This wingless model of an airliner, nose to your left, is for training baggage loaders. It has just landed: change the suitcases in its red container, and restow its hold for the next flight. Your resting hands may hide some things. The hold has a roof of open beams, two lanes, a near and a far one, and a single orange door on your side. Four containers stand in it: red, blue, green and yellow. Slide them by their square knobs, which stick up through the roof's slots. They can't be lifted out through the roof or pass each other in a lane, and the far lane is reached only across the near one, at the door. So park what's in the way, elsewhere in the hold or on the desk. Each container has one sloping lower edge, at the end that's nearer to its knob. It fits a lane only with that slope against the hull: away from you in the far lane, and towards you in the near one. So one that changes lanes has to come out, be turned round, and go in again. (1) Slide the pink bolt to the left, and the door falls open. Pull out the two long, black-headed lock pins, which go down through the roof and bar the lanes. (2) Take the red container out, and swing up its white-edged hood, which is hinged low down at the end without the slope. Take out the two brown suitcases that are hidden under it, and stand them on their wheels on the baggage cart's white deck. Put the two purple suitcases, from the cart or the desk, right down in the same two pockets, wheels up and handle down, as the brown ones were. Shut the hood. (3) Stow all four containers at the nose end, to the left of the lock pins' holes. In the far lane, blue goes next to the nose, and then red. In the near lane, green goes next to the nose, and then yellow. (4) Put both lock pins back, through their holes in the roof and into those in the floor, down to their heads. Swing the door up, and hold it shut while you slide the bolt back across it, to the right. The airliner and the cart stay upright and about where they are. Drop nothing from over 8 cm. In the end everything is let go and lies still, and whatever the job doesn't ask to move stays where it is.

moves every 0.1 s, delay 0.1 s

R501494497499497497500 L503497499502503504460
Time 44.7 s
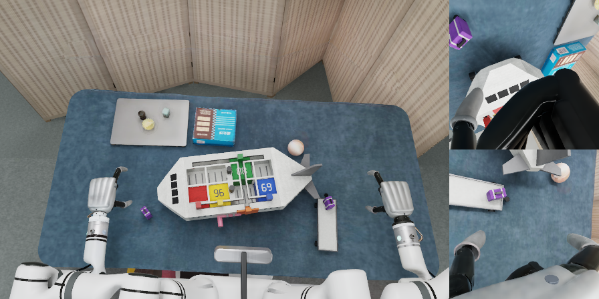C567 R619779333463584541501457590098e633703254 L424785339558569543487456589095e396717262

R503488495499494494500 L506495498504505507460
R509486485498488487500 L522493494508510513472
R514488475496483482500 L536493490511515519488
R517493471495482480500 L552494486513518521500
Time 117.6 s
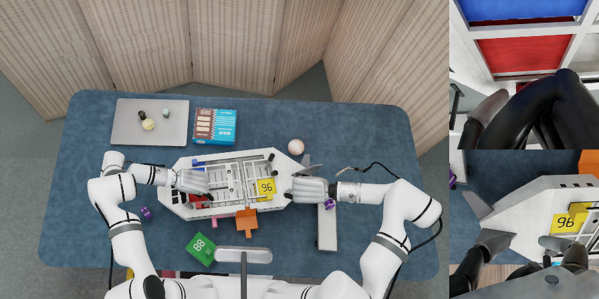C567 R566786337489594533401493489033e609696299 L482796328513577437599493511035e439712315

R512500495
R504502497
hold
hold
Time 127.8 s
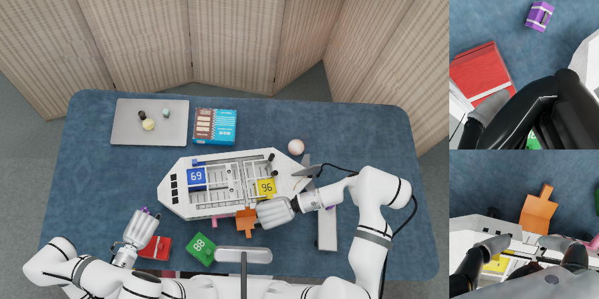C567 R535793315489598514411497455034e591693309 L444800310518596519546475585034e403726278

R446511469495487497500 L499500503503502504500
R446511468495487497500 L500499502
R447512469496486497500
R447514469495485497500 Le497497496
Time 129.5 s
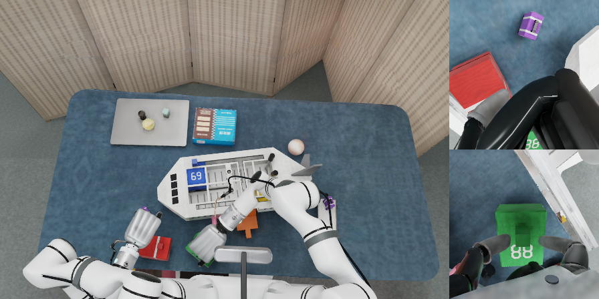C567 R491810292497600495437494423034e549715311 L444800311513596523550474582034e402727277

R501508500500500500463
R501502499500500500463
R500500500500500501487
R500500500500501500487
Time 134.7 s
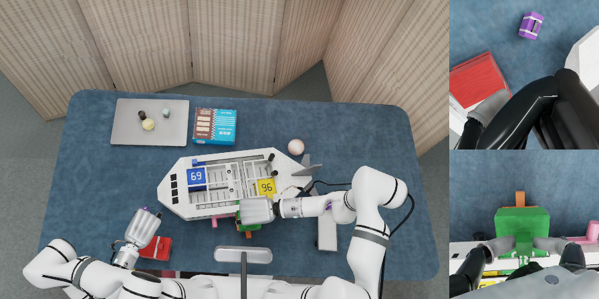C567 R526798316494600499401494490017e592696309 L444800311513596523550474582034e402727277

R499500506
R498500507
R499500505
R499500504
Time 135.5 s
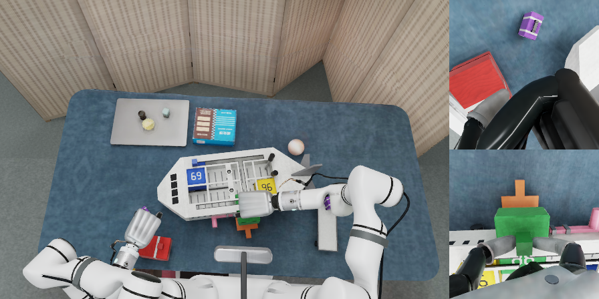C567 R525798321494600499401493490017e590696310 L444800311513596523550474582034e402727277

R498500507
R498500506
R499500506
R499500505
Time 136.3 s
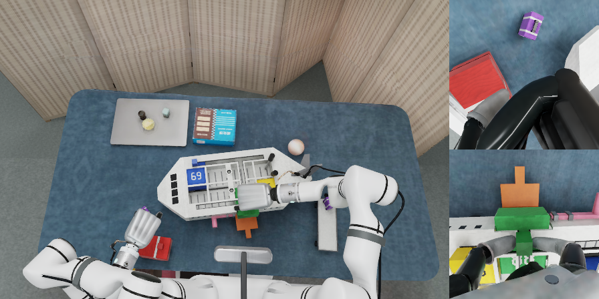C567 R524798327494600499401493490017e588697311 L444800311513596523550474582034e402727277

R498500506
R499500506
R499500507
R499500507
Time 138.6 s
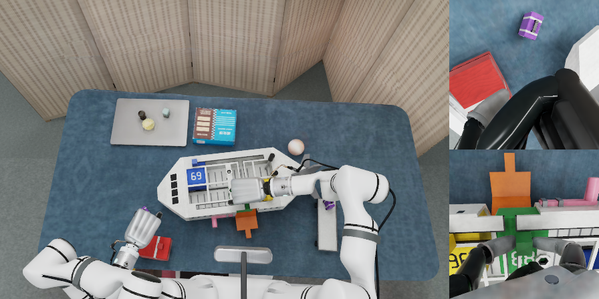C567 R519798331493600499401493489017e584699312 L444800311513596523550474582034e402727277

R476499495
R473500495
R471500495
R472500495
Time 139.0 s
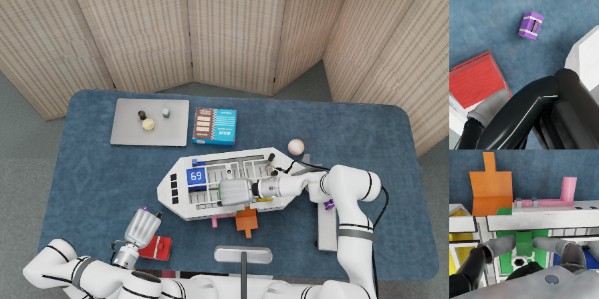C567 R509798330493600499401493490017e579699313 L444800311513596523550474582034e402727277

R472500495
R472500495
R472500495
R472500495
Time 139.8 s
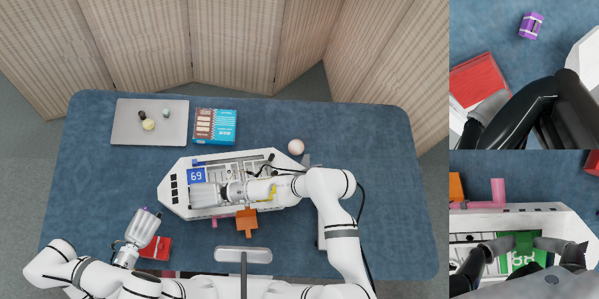C567 R486798327493600498401493489017e566701314 L444800311513596523550474582034e402727277

R493501499500501500527
R498501500500501500527
R500500500500500500516
R501501501500500500505
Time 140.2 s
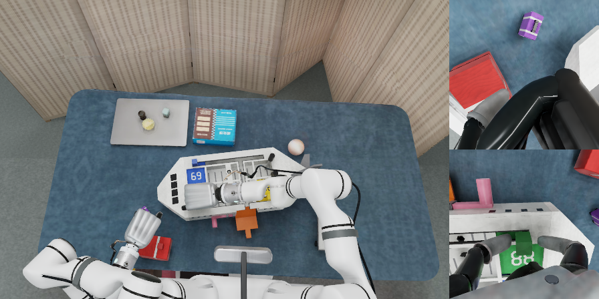C567 R483798327493600499401493490032e564701314 L444800311513596523550474582035e402727277

hold
R502501500
hold
hold
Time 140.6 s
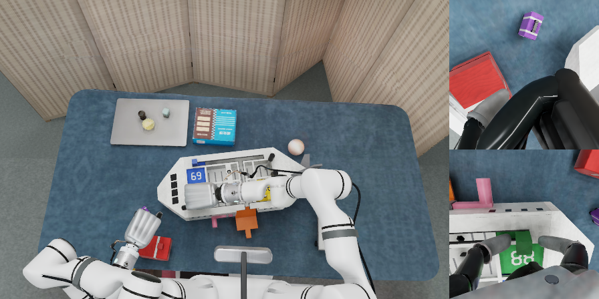C567 R483798327493600498401493490033e564701314 L444800311513596523550474582035e402727276

hold
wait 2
R500481501 L499502496502497501540
R500462500 L499503493503493502540
R523464499 L501509480505487504535
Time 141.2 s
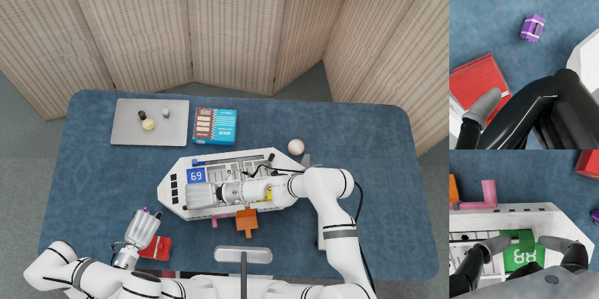C567 R484793327494600498401493490033e566697314 L443800310511596525548473583061e403730273

R550478497 L500513469508482505521
R565492496 L502520464509479504511e528549429
R564494496 L501523467509479505500e539543428
R565497495 L500521481505486503500
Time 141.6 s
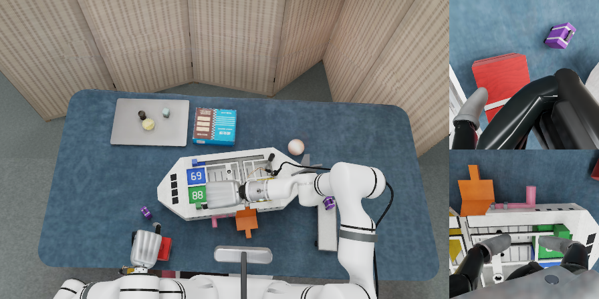C567 R504785324493600499401493490033e579687311 L442807298495593537529466589086e409746253

R565498495 L500517496503493501500
R564499494 L499509501502497500500
R564500494 L500502500e502498487
R565501495 Le499495487
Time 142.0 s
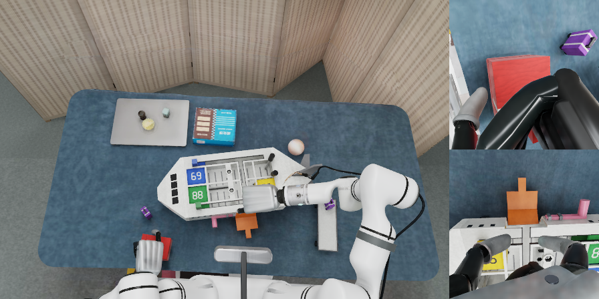C567 R530784321493600499401493490033e593684306 L443813295490591540521463590086e417753243

R565501494
R561501494
R557502494
R542501495
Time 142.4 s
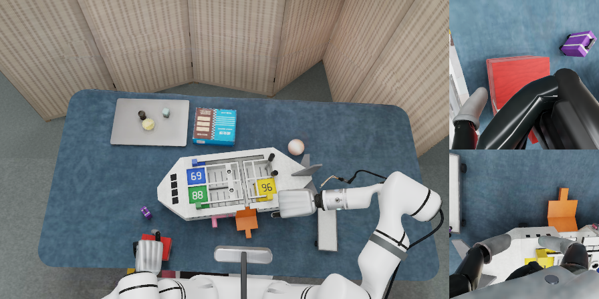C567 R556785318493600499401493490033e604686300 L442813295489591540521462590086e417752240

R528501496 Le500497492
R511500498 Le500497492
R503501499
R498499499
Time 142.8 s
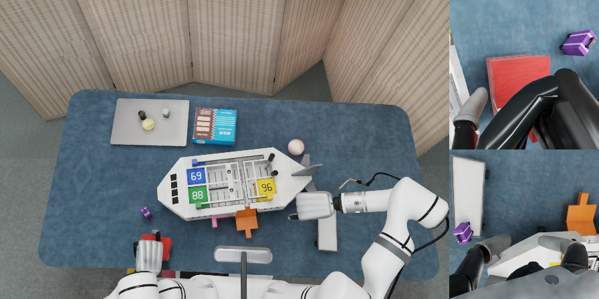C567 R567786316494600499401493490033e608689298 L442813295490591540521463590086e417752238

hold
hold
hold
hold
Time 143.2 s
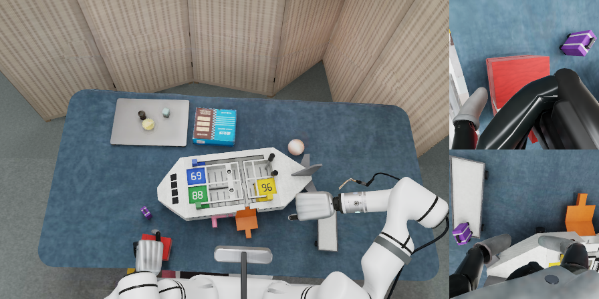C567 R566786316493600498401493490033e608689298 L442813295490591540521462590086e417752238

hold
hold
L500507502
L499513503
L499516503
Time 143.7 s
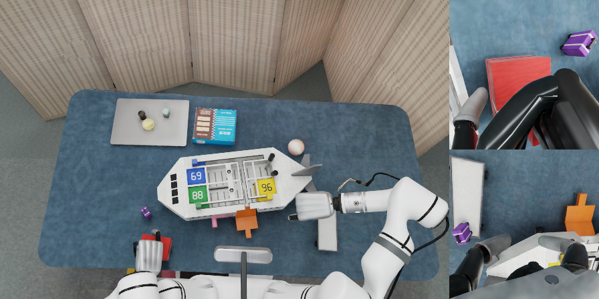C567 R566785316493600498401493490033e608689298 L442814296490591540521462590086e417752238

L499515503500501501500
L500509502500501501469
L500503502500500500469
L501500501500500500487
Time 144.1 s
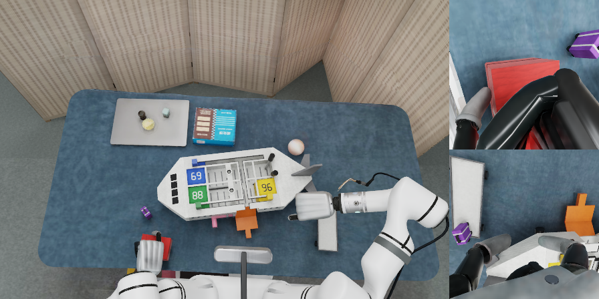C567 R566785316493600498401493490033e608689298 L442819296490591540522463590076e420754239

L501500501500500500487
L501500501500500500487
L499499501499500496490
L498497501499500491490
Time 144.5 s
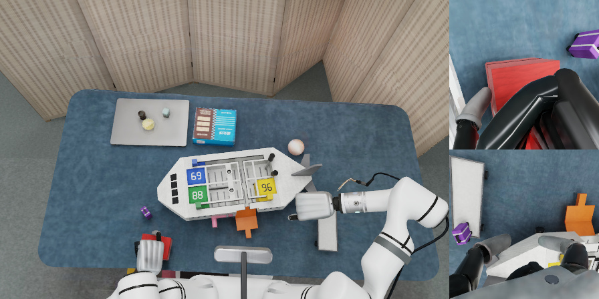C567 R566785316493600498401493490033e608689298 L442819297491591540521462590076e419754239

L493495500498500484490
L490494500497500478490
L487494500496501474490
L486494501496501472490
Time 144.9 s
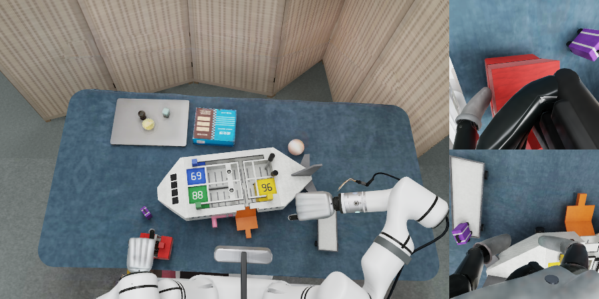C567 R566785316493600498401493490033e608689298 L440816297518591537509461592076e412748242

L483496501496501473490
L483498501496501473490
L482500500496501473490
L483501501496501473490
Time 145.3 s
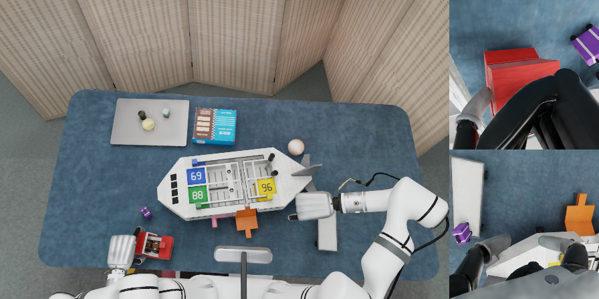C567 R566785316493600498401493490033e608689298 L434815298558576530493468594076e405740247

L483503501496501473490
L484505501496501473490
L487507500497501476490
L490508500497501477490
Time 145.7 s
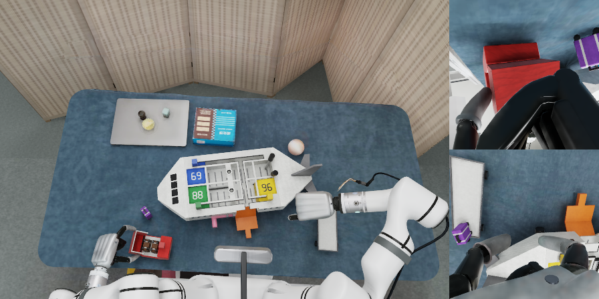C567 R566785316493600498401493490034e608689298 L427815299585545526482481596076e406742248

L495507499498501484490
L498506499499501491490
L501503499499501495522
L502503499500501499522
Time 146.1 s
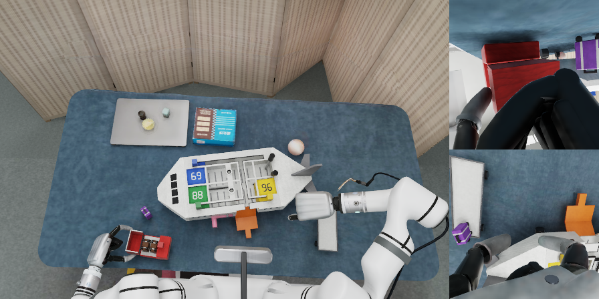C567 R566785316493600498401493490034e608689298 L424817300594526524479489597076e414751246

L501501499500500500511
L502501498e498498499
hold
hold
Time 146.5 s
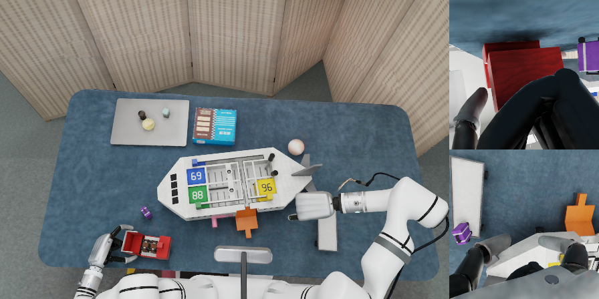C567 R566785316493600498401493490034e608689298 L424818300594526523479489597086e414751246

L496495499
L493490498
L487482497
L484477495
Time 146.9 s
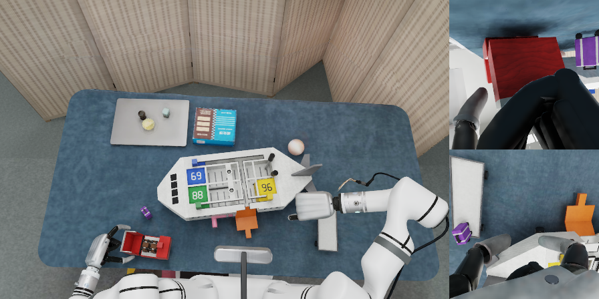C567 R566785316493600498401493490034e608689298 L423816299594526524478489597086e412750246

L486480496
L490486497
L497493498
L500498499
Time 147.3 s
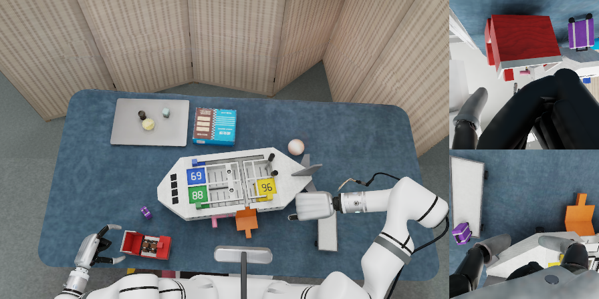C567 R566785316493600498401493490034e608689298 L417808298593526524478489597086e407743246

hold
hold
hold
hold
hold
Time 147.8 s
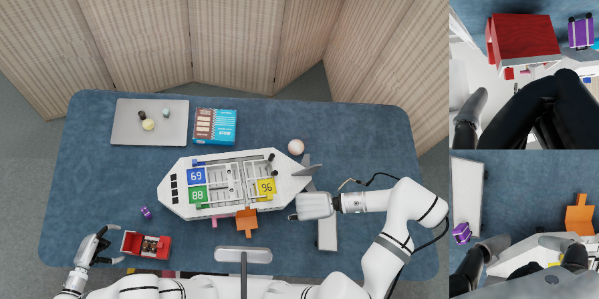C567 R566785316493600498401493490034e608689298 L417808298594526524479489597086e406742246

hold
hold
hold
L502495501499502505470
L504490501498503510470
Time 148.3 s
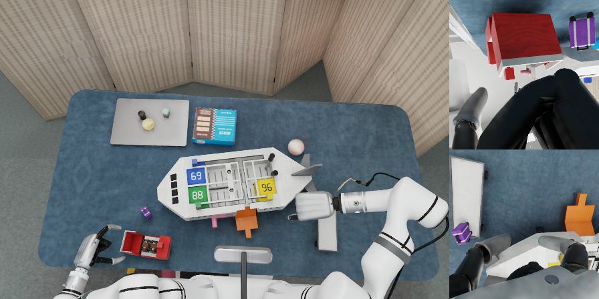C567 R566785316493600498401493490034e608689298 L417808298593528523480488597080e405740247

L511487502496506518488
L520490502495508525500
L527494504494509528500
L529502503494509530500
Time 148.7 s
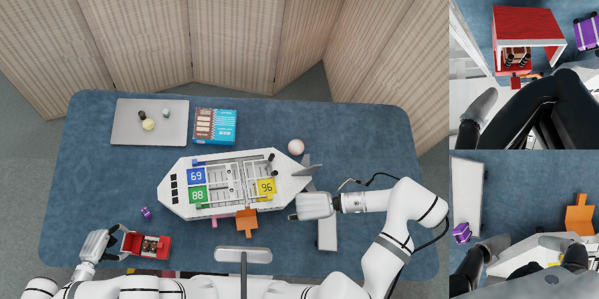C567 R566785316493600498401493490034e608689298 L424804298581558513493487599060e397724255

L527513503494508528500
L524523502494507526500
L515524502496504516500
L508523501498501505500
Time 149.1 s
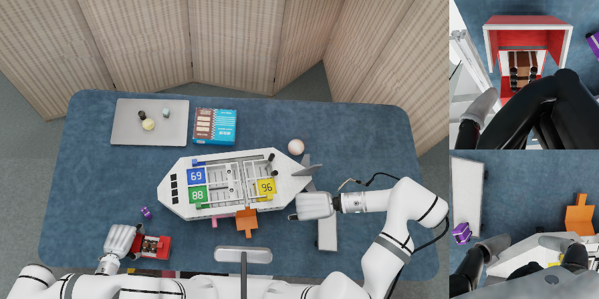C567 R566785316493600498401493490034e608689298 L435811299550586501511493599060e396718260

L500514500
L500504500
hold
hold
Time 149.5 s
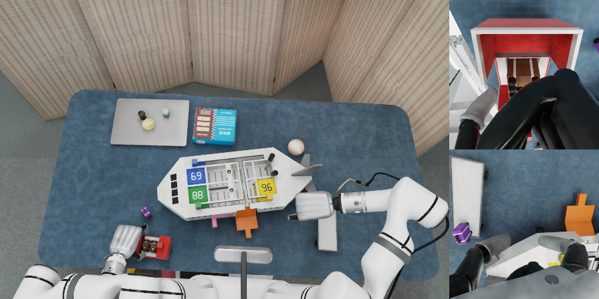C567 R566785316493600498401493490034e608689298 L436815299548588500511494599060e397723261

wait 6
L500507500
L500513500
L501516499
L501515499499500500500
L502509499499500500460
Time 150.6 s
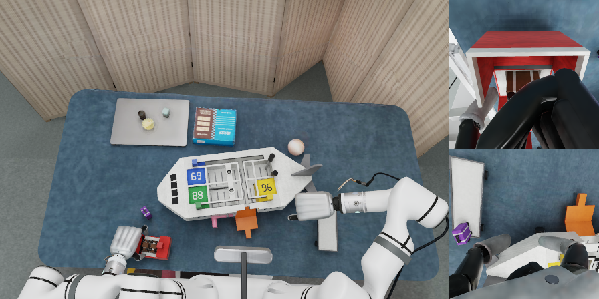C567 R566785316493600498401493490034e608689298 L435820299547588500511494599060e398726260

L502503500500500500460
L501500500500500500468
L501500500500500500468
L501500500500500500468
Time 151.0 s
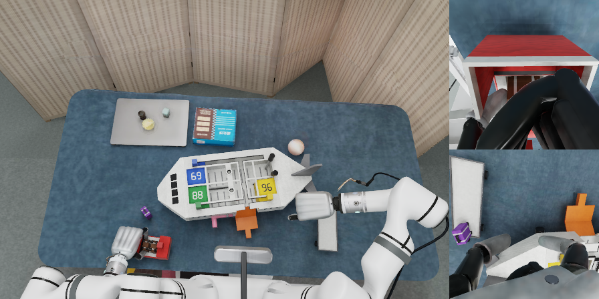C567 R566785316493600498401493490034e608689298 L435822299547588499511495599037e399727260

R497500501496502500500 L501490500
R494500502493505501500 L501480500
R478499506486509502500 L500463501502501499490
R464498507479512503500 L501450501504502498490
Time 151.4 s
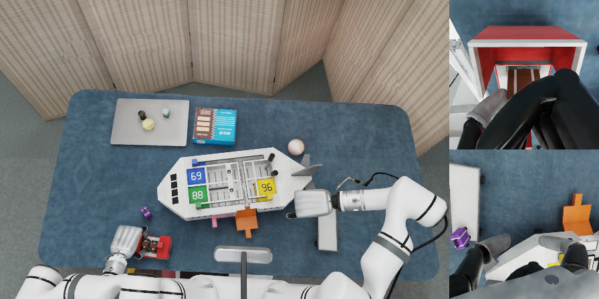C567 R565785316492599493401491494034e608689299 L436818299547588499511495599036e398724261

R449495511478513504508 L515450510515506493490
R442495512477514504508 L530457519525510487490
R438495512478514504506 L542462524529512485490
R439496511479513504500 L546463527530512485490
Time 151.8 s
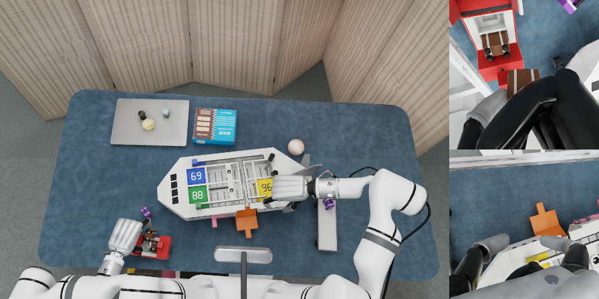C567 R543783321479589460403487522038e598691305 L444797304560579515518469593036e397721259

R440496511478513504500 L548465528530512484490
R439496510478513504500 L549467529530512484490
R439496510479513503500 L544471527528512484490
R439496509478513503500 L539474523527511485490
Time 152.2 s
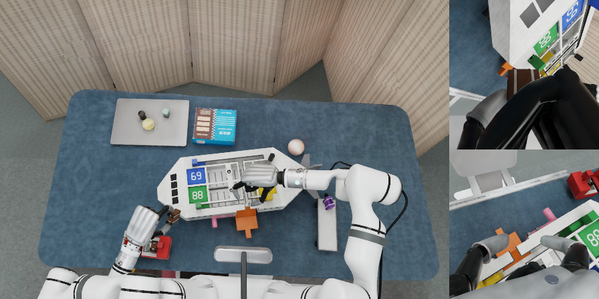C567 R521781326465572441410491542038e588693310 L461785314578556529521433572036e403737261

R439497507477514504500 L526483515520507490490
R440499506477514504500 L515491507513505493490
R446500501477514504500 L505496502507503496490e513514494
R453502498478513503500 L502498501e503505490
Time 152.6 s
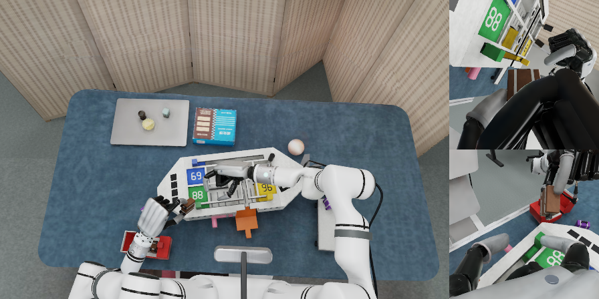C567 R493778331444543429423504564039e575697314 L472778320590531531514413547036e416753266

R470505491486508502500
R483506487495503501500
R493504492
R497502497
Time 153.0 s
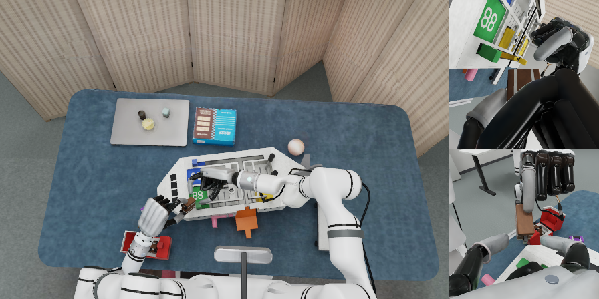C567 R482779328436529429429513570039e570701314 L472778320590531532514412545036e417754264

hold
hold
hold
R496502495
R493504491
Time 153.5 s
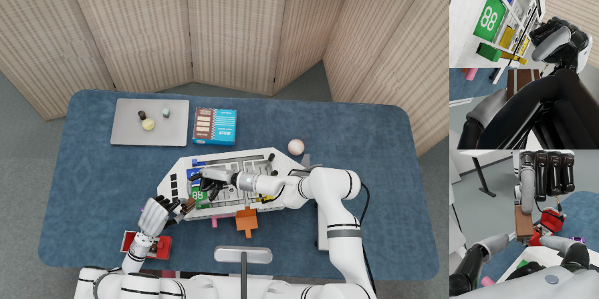C567 R481780328435529429430513570039e569701314 L472778320590530531514412546036e417754264

R491504487500500499500
R491504487
R494502493499500500460
R498501497499500500460
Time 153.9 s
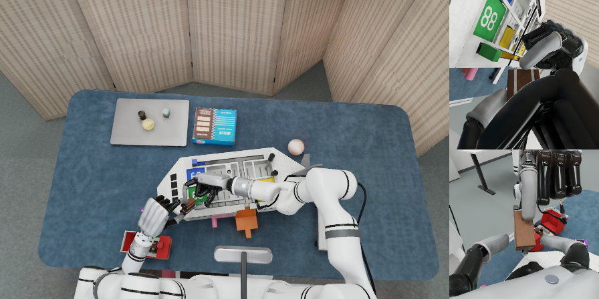C567 R478781324436530430430513570029e568702314 L472778320590530531514412546037e417754264

R500500500500500500484
R500500500500500500484
R500500500500500500484
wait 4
L500500500500500500527
L500500500500500500527
L500500500500500500518
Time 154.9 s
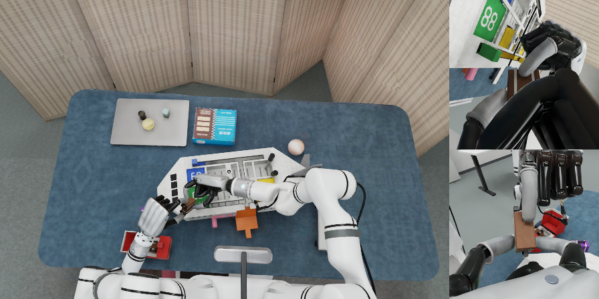C567 R478781323436530429430514570020e567702314 L472778320590530531514412546044e417754264

L500500500500500500506
hold
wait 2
L493498497
L486495494
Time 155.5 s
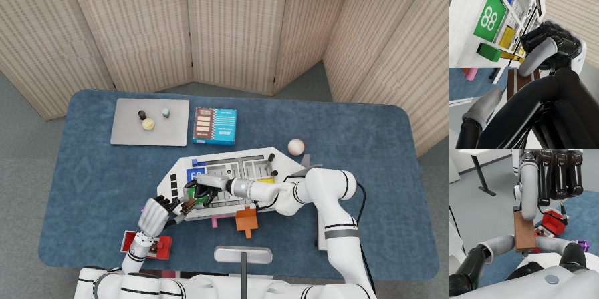C567 R478781323436530429430514570020e567702314 L472777320590530531514412546053e417754264

L482494493
L483494493
R504501500504499497490 L482492495e489490487
R507502500509499495490 L482490498e487488486
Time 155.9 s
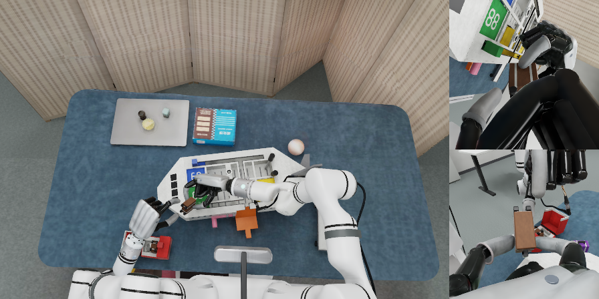C567 R478782323436531429429513570020e567701314 L465775318590530531513412546053e414751262

R526504501517499490490 L481489500
R544507501522498486490 L481488500
R556509504523499485490 L488493500
R562510503524499485490 L495498500
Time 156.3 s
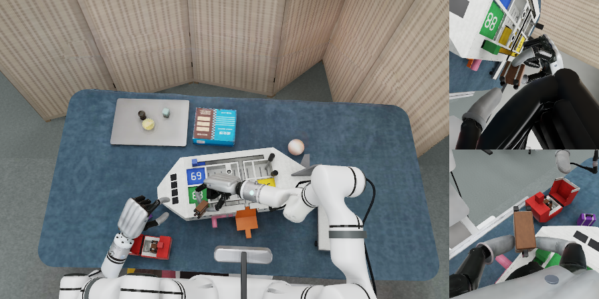C567 R491785322448560440428507569020e570693313 L458770318590530531514412546053e409747259

R565511502523500486490 Le500500490
R565512502522500487490 Le500500489
R565513501521500487490
R565512500522499487490
